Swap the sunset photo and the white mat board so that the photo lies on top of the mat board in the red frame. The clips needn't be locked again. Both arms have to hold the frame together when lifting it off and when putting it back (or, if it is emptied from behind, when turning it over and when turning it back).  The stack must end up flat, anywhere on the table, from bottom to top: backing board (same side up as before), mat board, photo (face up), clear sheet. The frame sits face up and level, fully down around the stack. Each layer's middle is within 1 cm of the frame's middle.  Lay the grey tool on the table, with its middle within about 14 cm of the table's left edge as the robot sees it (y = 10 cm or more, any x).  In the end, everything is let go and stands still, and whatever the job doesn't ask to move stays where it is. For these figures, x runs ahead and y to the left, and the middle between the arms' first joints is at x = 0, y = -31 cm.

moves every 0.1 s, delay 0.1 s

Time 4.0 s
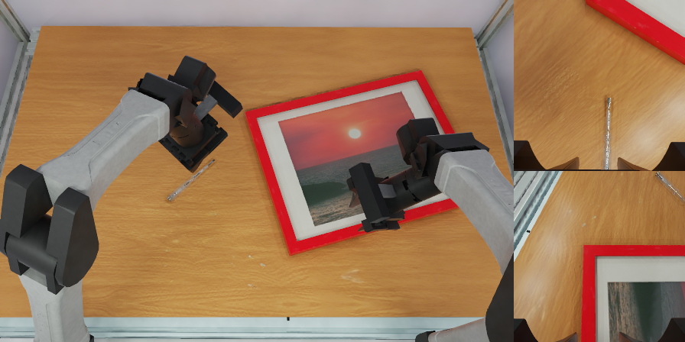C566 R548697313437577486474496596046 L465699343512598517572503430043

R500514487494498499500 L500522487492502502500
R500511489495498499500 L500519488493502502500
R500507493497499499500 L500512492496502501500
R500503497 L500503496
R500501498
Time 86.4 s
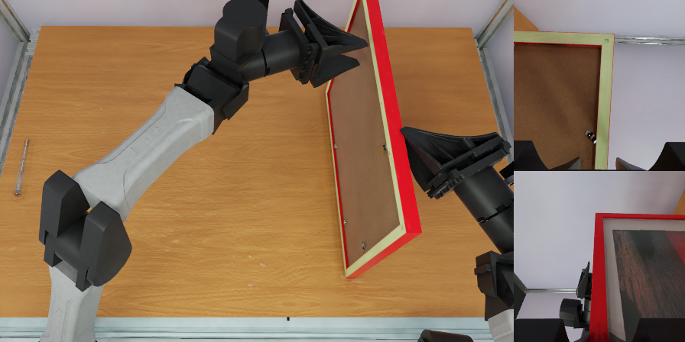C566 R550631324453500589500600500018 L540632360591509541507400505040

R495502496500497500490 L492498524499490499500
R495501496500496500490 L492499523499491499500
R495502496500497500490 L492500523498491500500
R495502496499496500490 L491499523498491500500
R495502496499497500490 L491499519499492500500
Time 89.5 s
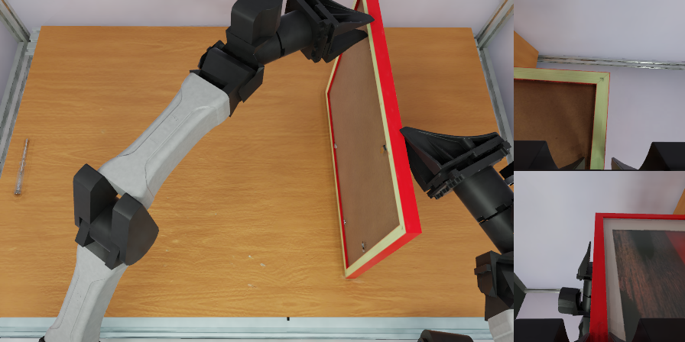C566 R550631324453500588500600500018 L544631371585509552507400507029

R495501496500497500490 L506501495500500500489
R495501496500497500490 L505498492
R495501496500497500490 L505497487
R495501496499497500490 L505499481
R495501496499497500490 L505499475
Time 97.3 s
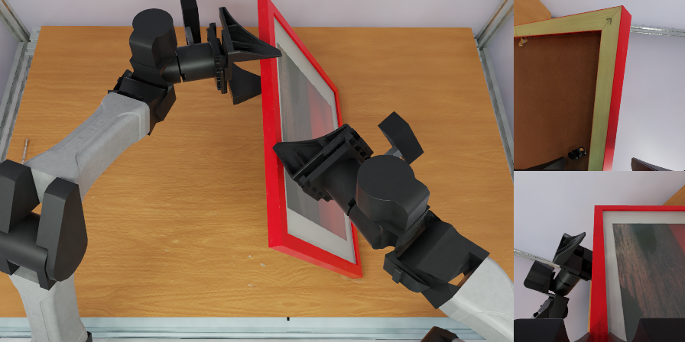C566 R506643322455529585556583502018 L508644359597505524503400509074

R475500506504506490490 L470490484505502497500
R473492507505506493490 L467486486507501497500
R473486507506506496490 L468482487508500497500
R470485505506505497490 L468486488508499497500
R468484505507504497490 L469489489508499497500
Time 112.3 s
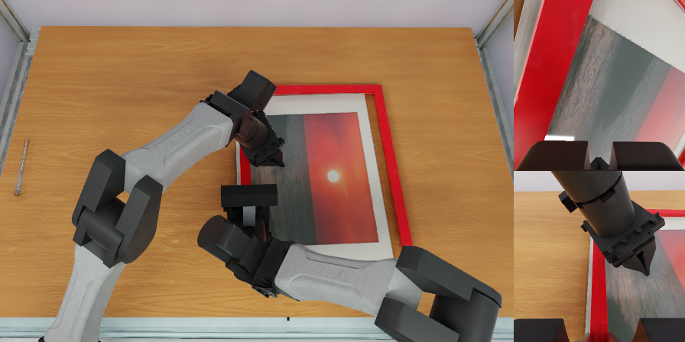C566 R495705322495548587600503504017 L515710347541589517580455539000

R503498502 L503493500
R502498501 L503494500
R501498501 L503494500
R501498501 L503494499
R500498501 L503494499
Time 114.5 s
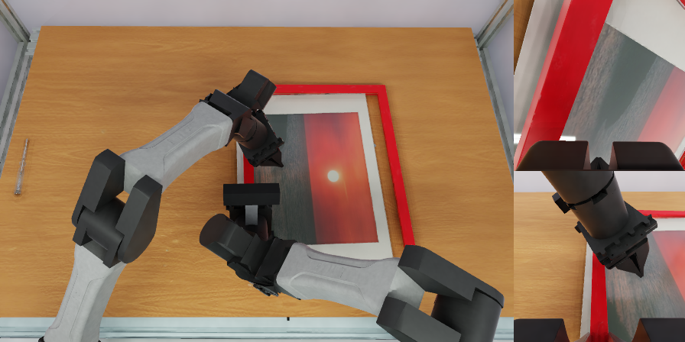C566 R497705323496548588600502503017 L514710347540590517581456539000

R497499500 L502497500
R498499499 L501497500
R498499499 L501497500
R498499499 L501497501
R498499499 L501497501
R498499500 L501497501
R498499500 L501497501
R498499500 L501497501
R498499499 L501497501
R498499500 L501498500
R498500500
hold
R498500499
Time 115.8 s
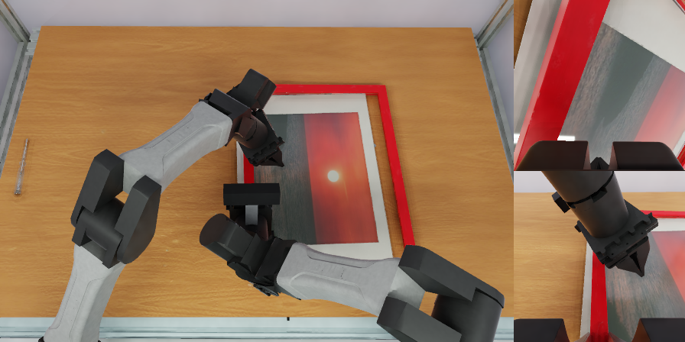C566 R497705323497548588600502503017 L515709347541590517581456539000

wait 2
R499500500500500500508
hold
R499500500500500500514
R499500500500500500513
R499500500500500501524
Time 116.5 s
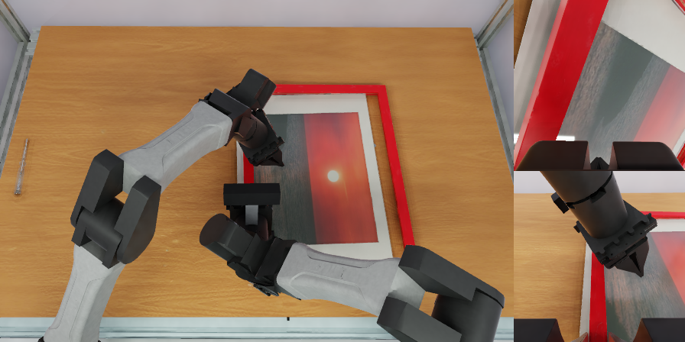C566 R497704323497547588600502502027 L515709347541590517581456539000

R498501499499499501514
R498483499499499501511
R498464499
R505448500
R512441502500499504500
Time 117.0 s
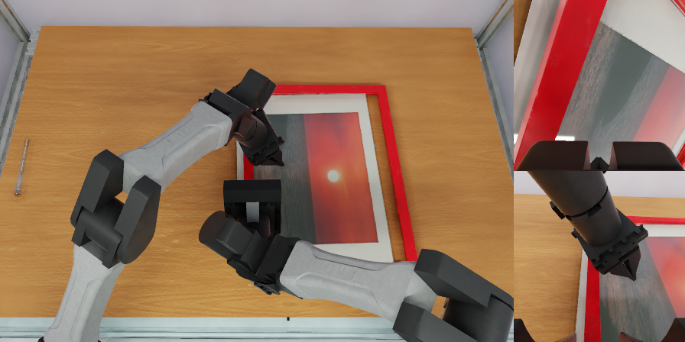C566 R499698323499548588600500502048 L515709347541589517581455539000

R527464502
R535487502
R542508498497497497500
R534522493495496494500
R533524493495496493500
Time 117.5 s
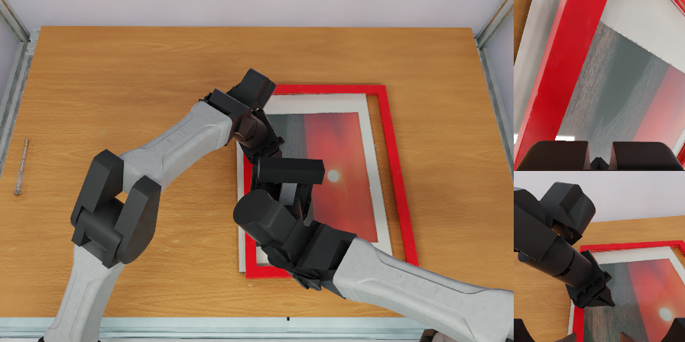C566 R510680325497543590600507499048 L515709347541589517581455539000

R536521493495496495500
R545520494495496495500
R532517494495496496500
R530518494495495495500
R533521493495495495500
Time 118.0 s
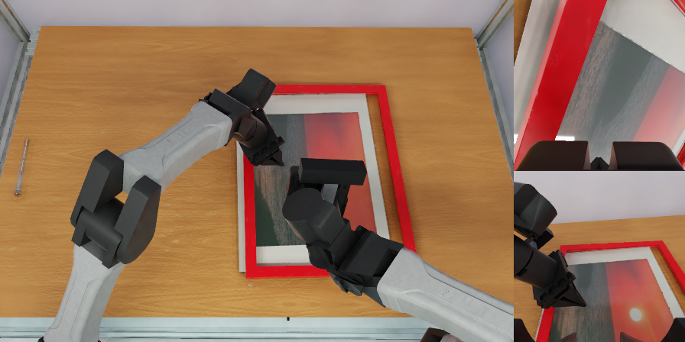C566 R524681325498543590600507499048 L515709347541589517581455539000

R544522493495496495500
R530520493495496495500
R528521497494495496500
R530523501492494496500
R537525502492494496500
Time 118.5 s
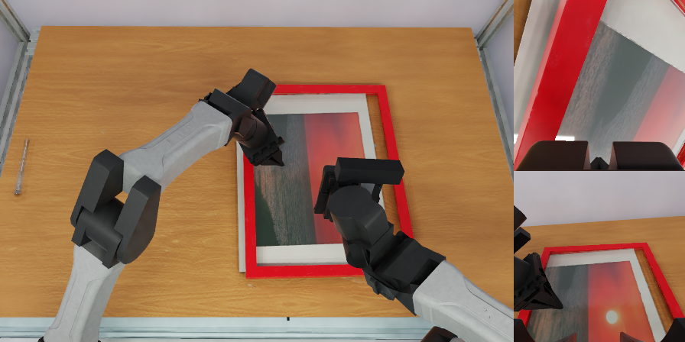C566 R539681326499543590600507498048 L515709347541589517581455539000

R530524504485491499492
R522526506478488502492
R515524512474487505487
R506514522476485509495
R502512525476485511487
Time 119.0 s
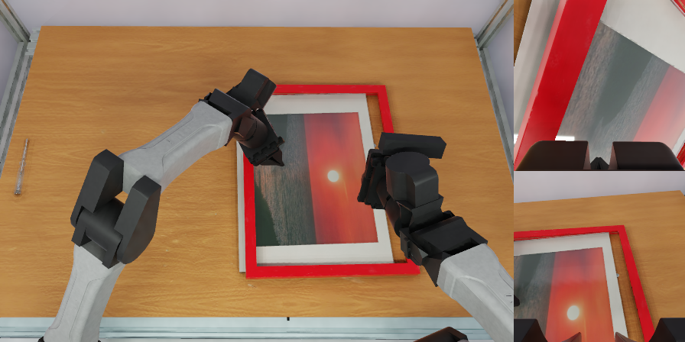C566 R556686331499561579600507496033 L515709347541589517581455539000

R503514524475485511500
R503514525476486511488
R505513526477486512500
R506513528477487512488
R508514528477488512495
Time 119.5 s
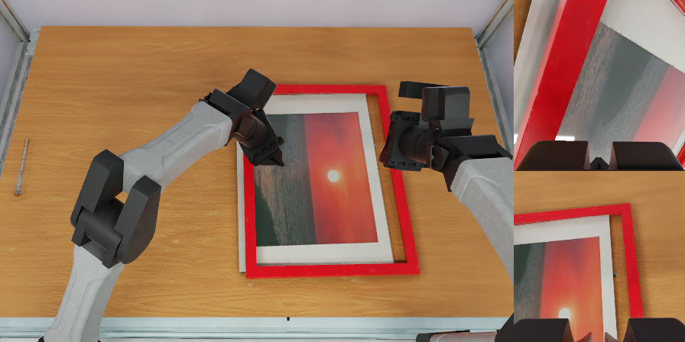C566 R563688342485583553598518500014 L515709347541589517581455539000

R508516527478489512491
R508518525479490511500
R503516517486492509500
R498523511493494507500
R496526504496495505500
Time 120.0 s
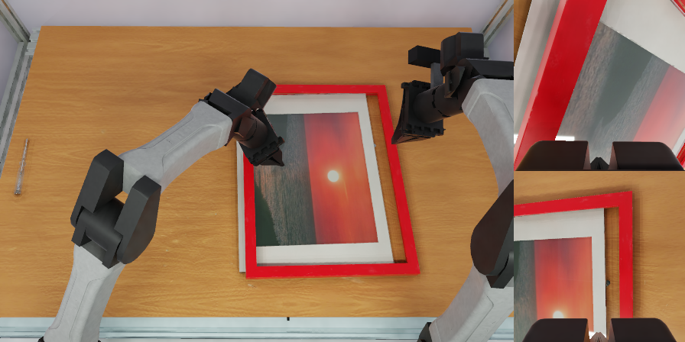C566 R569691352472592529596528502000 L515709347541589517581455539000

R497529502496497504500
R498531500495498503500
R499532496493498503500
R499533493492499503500
R499534492492499503500
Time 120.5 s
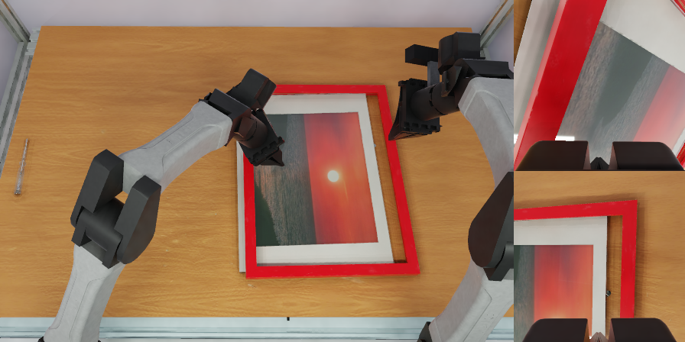C566 R569693355471591530595529505000 L515709347541590517581455539000

R499534491492499503500
R499534490491499503500
R499534489491499503500
R498531489491499503500
R498528488491499503500
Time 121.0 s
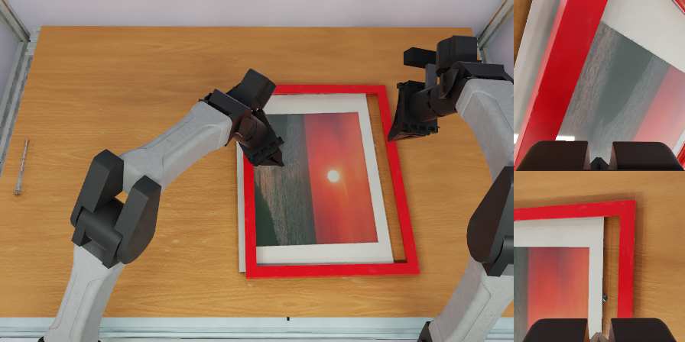C566 R569696356471591530596529505000 L515709347541590517581456539000

R497526489491499504500
R497526489492499504500
R498525489492499503500
R498524489492499503500
R498521490493499502500
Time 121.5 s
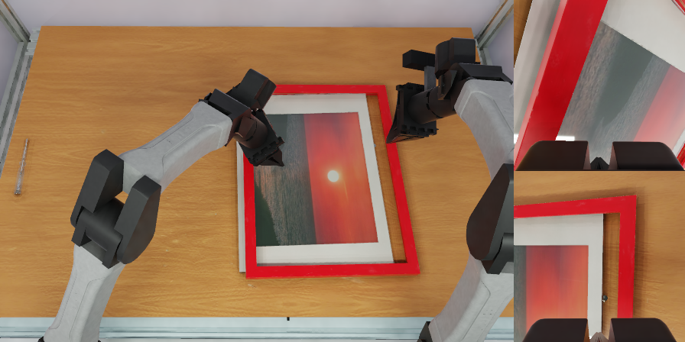C566 R569699355469591528595530505000 L515709347541590517581456539000

R498514493495499502500
R499505496
R500500499
hold
hold
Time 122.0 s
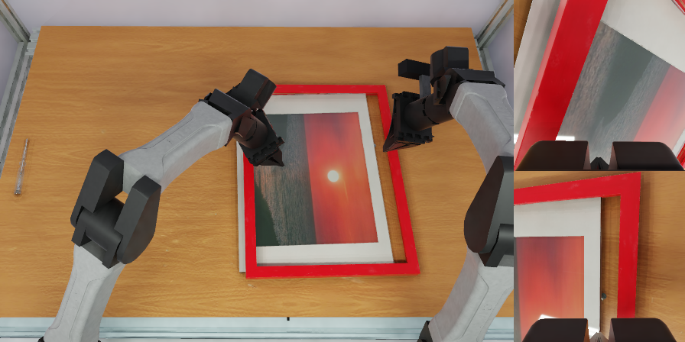C566 R568703353467592523594533504000 L515709347541590517581456539000

hold
hold
hold
R496500500499500498513
R492500500497499497513
R490500501496499496520
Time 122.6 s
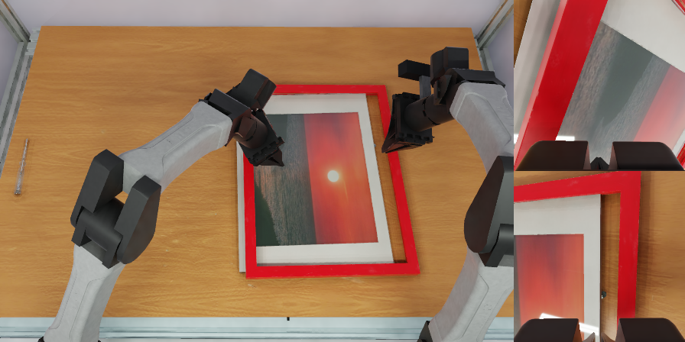C566 R568703352467592521594533504010 L515709347541590517581456539000

R488500505497499495512
R486496509499499494521
R486494509499499494512
R487494510499500493521
R487496510498500493512
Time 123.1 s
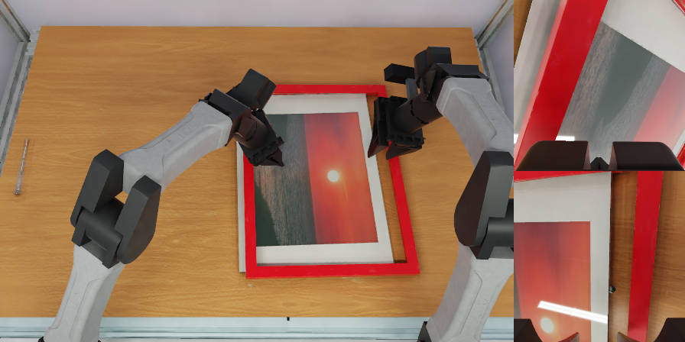C566 R565705350470595512595530504044 L515709347541590517581456539000

R487497509498500493520
R486497509498500494511
R488500509500500494514
R490503510501500495505
R493506509502501496500
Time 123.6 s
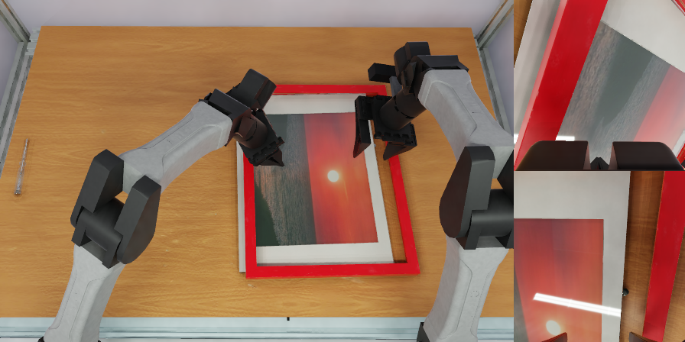C566 R560706350475597505597525504071 L515709347541590517581456539000

R495508509502501497500
R496507509503501497500
R496506506502501498500
R496507504
R496509502
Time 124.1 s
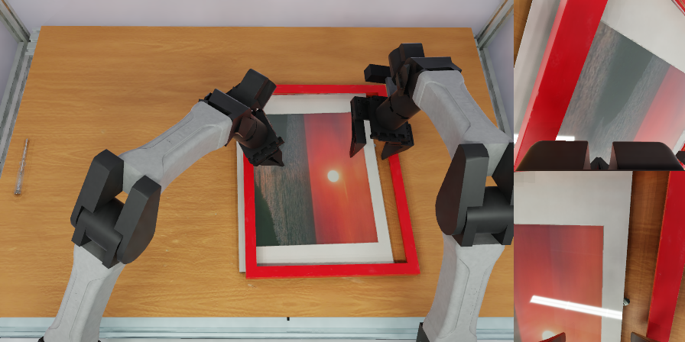C566 R560708352477597506597523505073 L515709347541590517581456539000

R496512501
R496513500
R496511500
R496508500
R496505501
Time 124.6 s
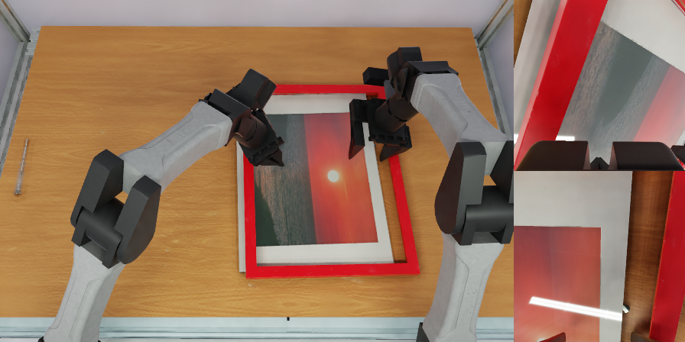C566 R560711352477597506597523505073 L515709347541590517581456539000

R496504501
R495504501
R495504501
R496504501
R496503501
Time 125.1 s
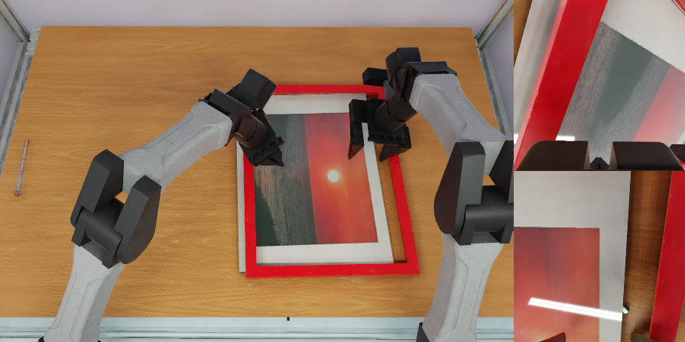C566 R560711352478597506598522504073 L515709347541590517581456539000

R496503500
R496503500
R496503500
R496502500
R497502500
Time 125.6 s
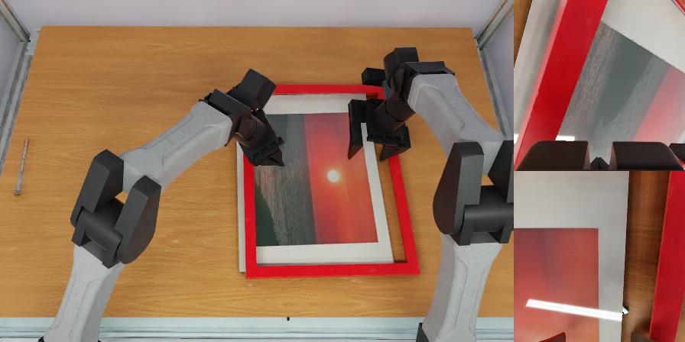C566 R560712352480598507598520503073 L515709347541590517581456539000

R496502500
R496502500
R496502500
R496502500
R496502500
R492501501 L500508500
R488499502 L500516500
R487499506 L499515499
R486499511 L498512498
R485498515500499504500 L498512498
R484498519502499504500 L499512498
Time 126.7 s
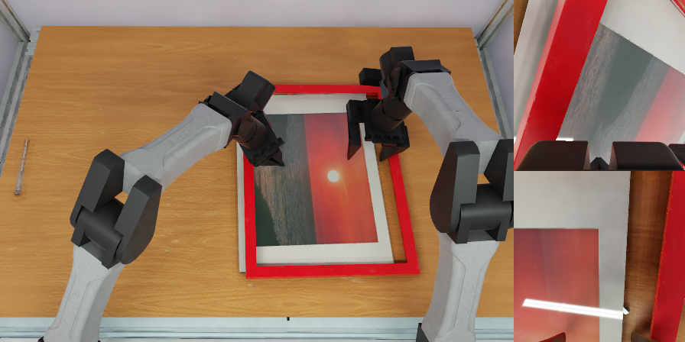C566 R560712352483598505598517502073 L515710348542589519580454538000

R483498522503499505500 L499511498
R484498523503499505500 L498511498
R485498523503499505500 L498511498
R487498522503498505500 L499511498
R489498522504498505500 L498511498
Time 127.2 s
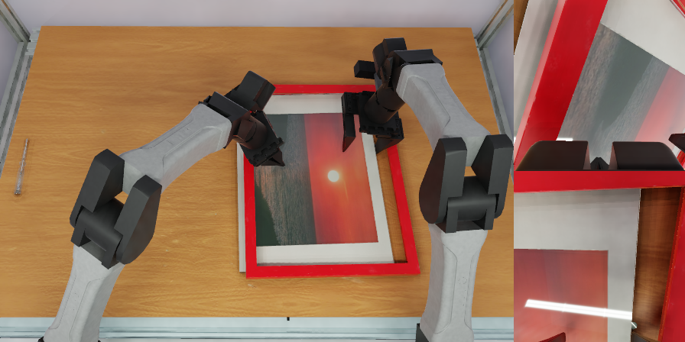C566 R557712357483598504598517501073 L515710348543589519580453538000

R490498522504498504500 L498511498
R490498524505498504500 L498510498
R491498524505497504500 L498510498
R492498525507497505500 L497510498
R493498523507497505500 L497510498
